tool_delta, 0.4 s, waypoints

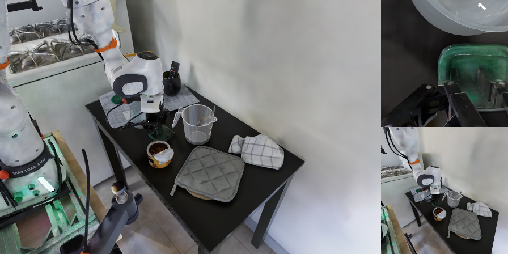R -146 676 734, -1 100 1, 70 1 71, 25. Camera 691, 0 66 75, 100 1 0

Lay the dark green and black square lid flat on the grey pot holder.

R497431497500499522500
